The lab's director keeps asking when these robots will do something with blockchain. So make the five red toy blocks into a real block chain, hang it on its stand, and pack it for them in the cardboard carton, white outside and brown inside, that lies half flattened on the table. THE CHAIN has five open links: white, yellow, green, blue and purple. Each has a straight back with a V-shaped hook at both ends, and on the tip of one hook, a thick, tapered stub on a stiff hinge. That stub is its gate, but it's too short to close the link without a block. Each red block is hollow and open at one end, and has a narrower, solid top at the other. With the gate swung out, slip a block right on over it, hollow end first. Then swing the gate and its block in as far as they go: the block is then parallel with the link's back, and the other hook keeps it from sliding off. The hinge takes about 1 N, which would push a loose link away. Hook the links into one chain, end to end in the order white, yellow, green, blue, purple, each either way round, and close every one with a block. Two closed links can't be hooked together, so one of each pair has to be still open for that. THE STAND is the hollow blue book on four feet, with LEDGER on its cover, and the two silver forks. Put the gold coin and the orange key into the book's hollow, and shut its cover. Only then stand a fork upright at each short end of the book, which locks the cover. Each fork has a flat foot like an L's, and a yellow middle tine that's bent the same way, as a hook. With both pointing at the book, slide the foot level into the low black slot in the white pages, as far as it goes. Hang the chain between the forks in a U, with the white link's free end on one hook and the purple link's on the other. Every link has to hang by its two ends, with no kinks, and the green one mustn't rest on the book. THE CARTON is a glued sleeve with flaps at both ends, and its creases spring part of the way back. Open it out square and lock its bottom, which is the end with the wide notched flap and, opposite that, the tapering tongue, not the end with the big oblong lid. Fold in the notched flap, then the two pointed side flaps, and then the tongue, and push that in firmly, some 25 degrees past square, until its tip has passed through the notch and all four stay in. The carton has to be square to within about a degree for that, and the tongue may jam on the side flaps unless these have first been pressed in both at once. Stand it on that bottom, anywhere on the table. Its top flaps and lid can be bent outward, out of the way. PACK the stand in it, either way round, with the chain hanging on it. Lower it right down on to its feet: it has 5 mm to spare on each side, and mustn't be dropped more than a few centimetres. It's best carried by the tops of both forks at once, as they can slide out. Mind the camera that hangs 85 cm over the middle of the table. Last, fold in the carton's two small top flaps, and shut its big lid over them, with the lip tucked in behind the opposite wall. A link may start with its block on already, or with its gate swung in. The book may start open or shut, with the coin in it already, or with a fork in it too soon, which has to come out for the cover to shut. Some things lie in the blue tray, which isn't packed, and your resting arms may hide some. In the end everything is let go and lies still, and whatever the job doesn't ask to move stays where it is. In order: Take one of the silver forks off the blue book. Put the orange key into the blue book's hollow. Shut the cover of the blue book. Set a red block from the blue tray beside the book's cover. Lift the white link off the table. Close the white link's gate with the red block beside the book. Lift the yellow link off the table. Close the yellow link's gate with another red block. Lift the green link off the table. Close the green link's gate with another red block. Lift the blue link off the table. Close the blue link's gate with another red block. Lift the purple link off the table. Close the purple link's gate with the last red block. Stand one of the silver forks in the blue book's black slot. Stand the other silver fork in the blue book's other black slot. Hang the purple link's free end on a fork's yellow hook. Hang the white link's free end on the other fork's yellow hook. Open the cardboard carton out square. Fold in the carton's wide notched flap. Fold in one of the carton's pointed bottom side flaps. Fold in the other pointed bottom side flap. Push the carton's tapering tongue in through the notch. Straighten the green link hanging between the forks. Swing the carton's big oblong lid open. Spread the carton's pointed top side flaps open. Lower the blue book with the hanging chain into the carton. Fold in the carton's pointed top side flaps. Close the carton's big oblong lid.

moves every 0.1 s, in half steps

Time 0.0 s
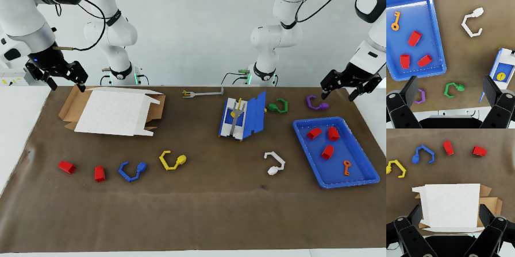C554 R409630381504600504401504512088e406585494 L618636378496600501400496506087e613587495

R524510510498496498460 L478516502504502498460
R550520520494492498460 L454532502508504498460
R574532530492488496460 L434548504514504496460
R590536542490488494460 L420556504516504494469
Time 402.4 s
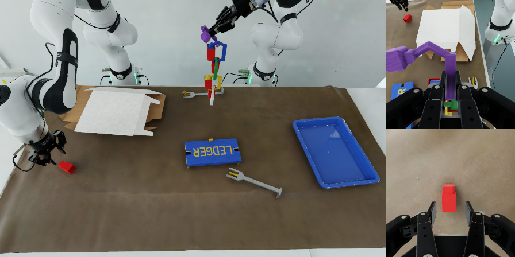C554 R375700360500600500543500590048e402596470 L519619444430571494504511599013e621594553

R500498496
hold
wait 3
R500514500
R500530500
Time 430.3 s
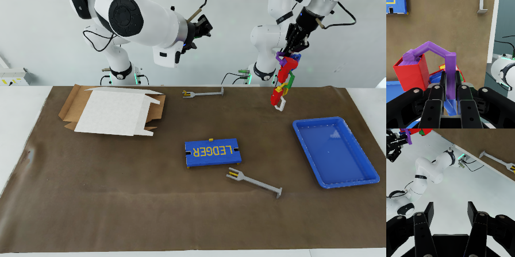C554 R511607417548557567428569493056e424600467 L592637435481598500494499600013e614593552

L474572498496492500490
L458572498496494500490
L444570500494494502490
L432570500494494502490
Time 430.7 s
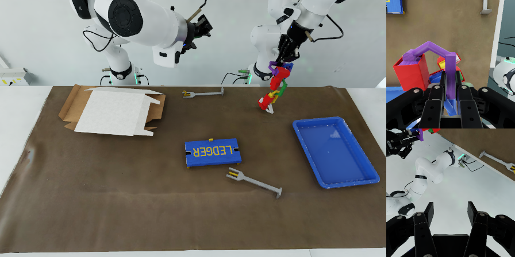C554 R511607417548557567428569493056e424600467 L587647434482598501493498600013e613594552

L424570500494494504490
L422570502496494504490
L422568500496494504490
L422568498496494502490
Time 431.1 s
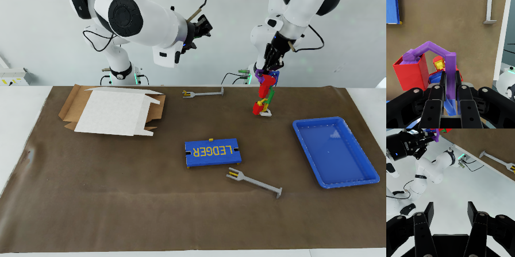C554 R511607417548557567428569493056e424600467 L576656434482598499493499600013e612594552

L422570496496494502490
L422572492
L420574490
L420576488
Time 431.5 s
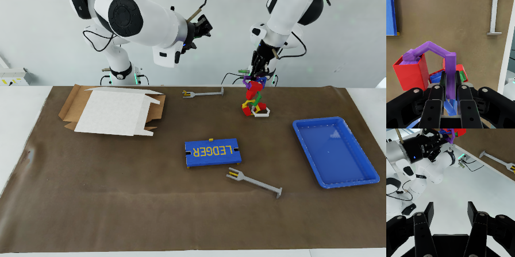C554 R511607417548557567428569493056e424600467 L565665434482598497492502600013e611593551

L420578486502496504490
L418578484504496504490
L418578486504496504490
L418578486504496504490
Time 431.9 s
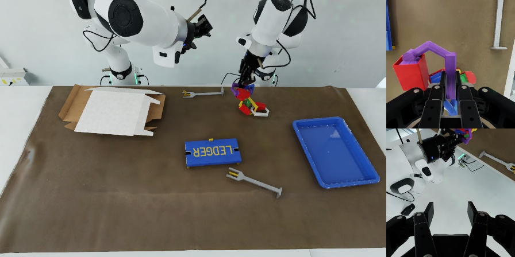C554 R511607417548557567428569493056e424600467 L554675433482598497493502600013e610591546

L418580486502496504490
L418580488502496504490
L420580488504496504490
L420580490504494504490
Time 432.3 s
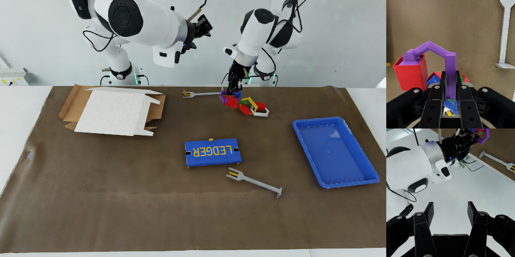C554 R511607417548557567428569493056e424600467 L543684432482598497493502600013e607588537

L418578490504494504490
L416578488504494504490
L416576488504496504490
L418572488504496502490
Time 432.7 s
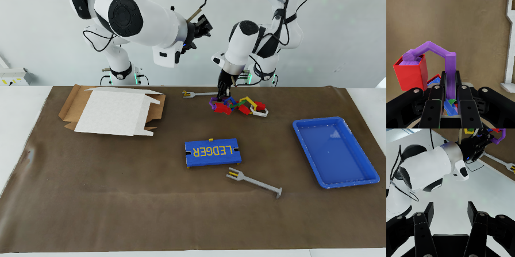C554 R511607417548557567428569493056e424600467 L533694431482598496492502600013e604586528

L422570486504496500490
L432564486504496494490
L440558484504496490490
L446552482504496488490
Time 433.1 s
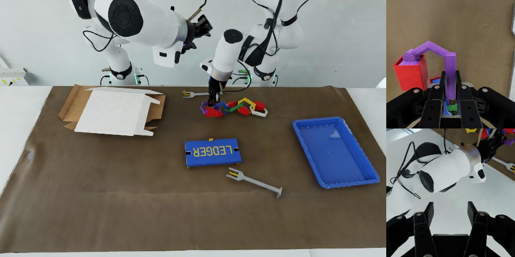C554 R511607417548557567428569493056e424600467 L524702432486599497492502600013e600585517

L452550480504496488490
L454550480506496488490
L458548482506496488490
L466540484506496492490
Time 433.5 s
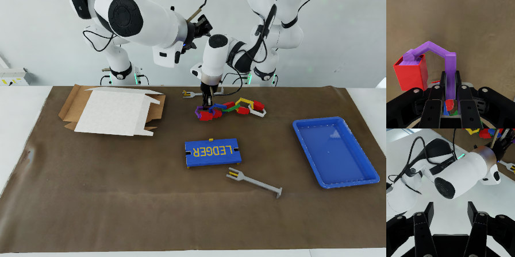C554 R511607417548557567428569493056e424600467 L519707430494600496492503600013e598586507

L470538488506496494490
L476534490506496492490
L480530492506496492490
L482526494506496492490
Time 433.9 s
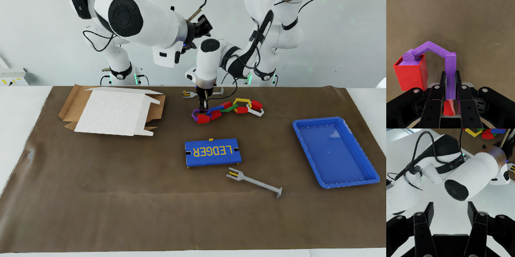C554 R511607417548557567428569493056e424600467 L516711429497600497492503600013e596587499

L482526496506498494490
L482530498508498494490
L480532500508498494490
L482532502508498494490
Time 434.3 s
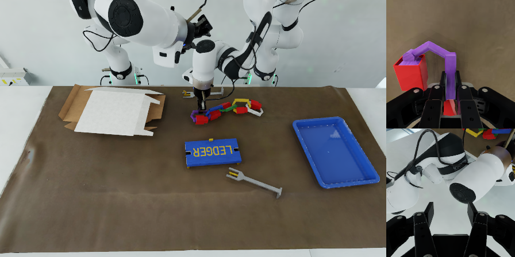C554 R511607417548557567428569493056e424600467 L514711428500600496492504600013e596588496

L484532504508498496490
L488530506508496498490
L492530508508496500490
L496528508508496500490
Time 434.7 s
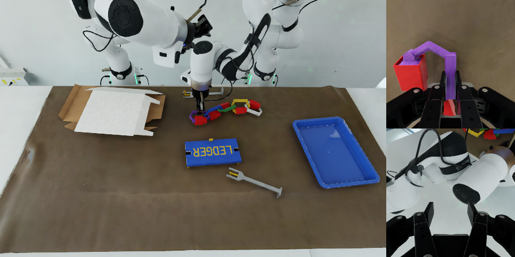C554 R511607417548557567428569493056e424600467 L513712428501600497492503600013e595589494

L496526508506498498490
L496526508506498498490
L496526508506498498490
L496526508506496500490
L496526508506496500490
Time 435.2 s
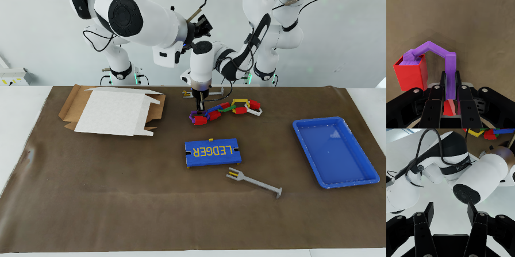C554 R511607417548557567428569493056e424600467 L513712428501600497492503600013e595589494

L496526508506498500490
L496526508506498500490
L496528508506498500490
L496532508506498500490
L498534508506498500490
L498536508506498500490
L498536508508498500516
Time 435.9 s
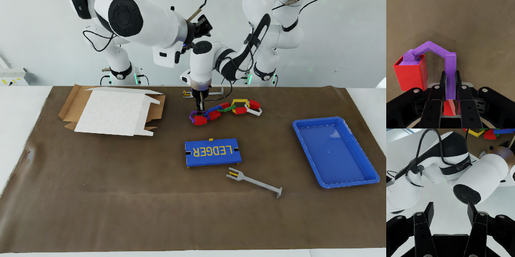C554 R511607417548557567428569493056e424600467 L513712428501600497492503600013e595589493

L498536508508498500516
L498536508508498500516
L498530506506498500507
L496520500
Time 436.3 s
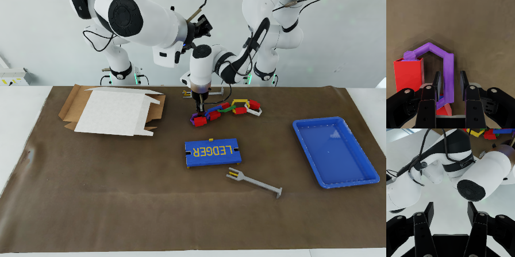C554 R511607417548557567428569493056e424600467 L513715429502600500492500600029e595590491

L496510496
L496504494
L494504494
L494504494
L494504494
L496504494
L496504494
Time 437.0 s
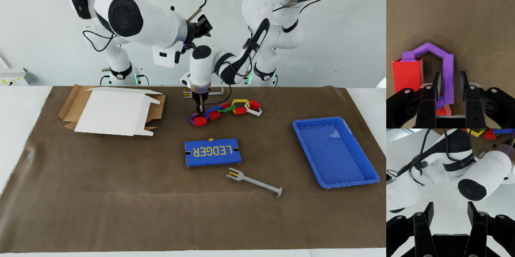C554 R511607417548557567428569493056e424600467 L513716429502600500492500600029e595590491

L496504496
L496490496
L496476496
L498450494
L502426496
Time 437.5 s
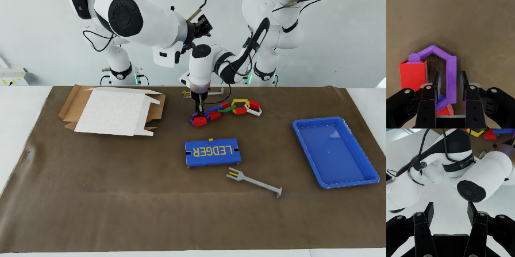C554 R511607417548557567428569493056e424600467 L512713428501600500491501600029e595590491

L520406492500502496500
L538394486498506494500
L564410472496510490500
L582434460496512488500
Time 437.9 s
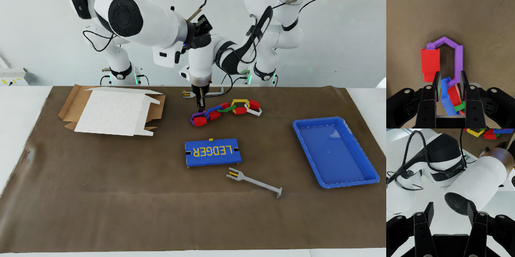C554 R511607417548557567428569493056e424600467 L513702425504600498492502600029e596588496

L586458460498510488500
L590476454498512486500
L592486450498514486500
L594488444496516484500
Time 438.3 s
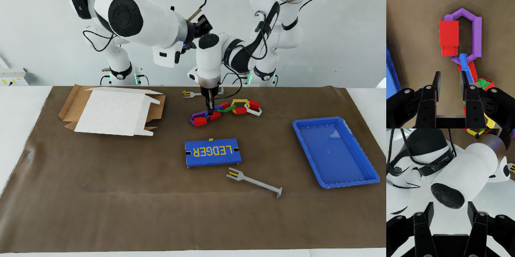C554 R511607417548557567428569493056e424600467 L525698416510599496497505600029e597587498

L574488460498512488500
L574486460498512486500
L578486458498514486500
L586486450496516484500
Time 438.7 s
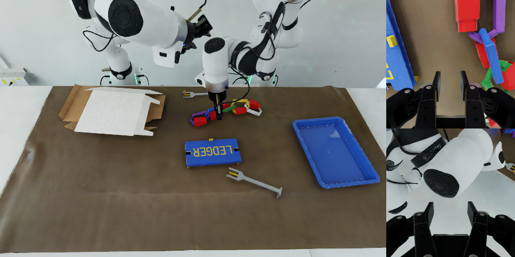C554 R511607417548557567428569493056e424600467 L535698409516598493502507600029e598587497

L570488462498512488500
L572488460498512486500
L576488458498514486500
L586488450498516484500
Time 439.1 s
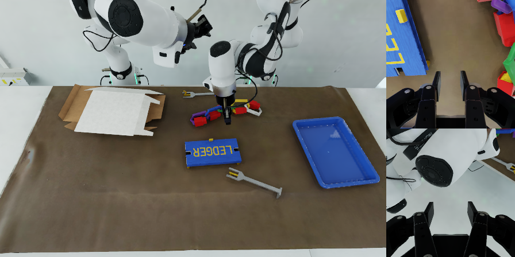C554 R511607417548557567428569493056e424600467 L544697402522597489507509599029e599587496

L570490462500512488500
L572492460500512488500
L574492456500514486500
L582494448500516484500
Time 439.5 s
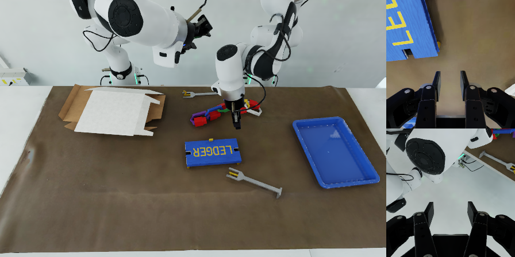C554 R511607417548557567428569493056e424600467 L554696396527595486513511599029e600587496

L564496460502512488500
L562498454502512488500
L562500446502514486500
L568500438504514484500
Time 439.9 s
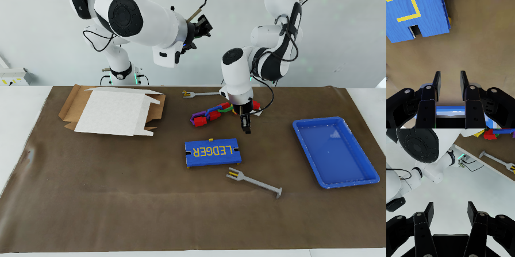C554 R511607417548557567428569493056e424600467 L563695389533593482518512598029e601588494

L560502424504514484500
L550504412506514482500
L538504410506514482500
L526506404506514484500
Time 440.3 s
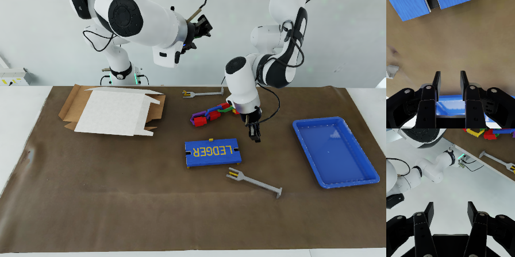C554 R511607417548557567428569493056e424600467 L571694377540589479525512596029e602590486

L518506400506514484500
L516506398506512482500
L510506426508510486500
L506506424508510486500
